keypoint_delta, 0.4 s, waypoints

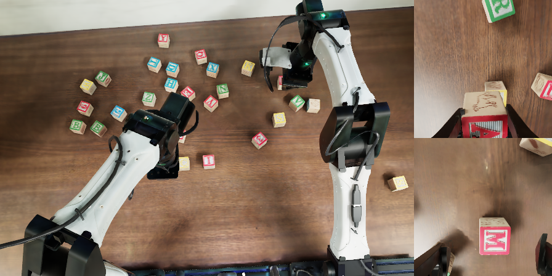R 184 834 477, -20 98 6, 4 -5 100, 70. L -130 784 219, -11 99 5, -7 -6 100, 31. Camera 902, -3 94 34, 100 4 0

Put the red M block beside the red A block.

R500521503499501498503500506 L480548509504502470499499531
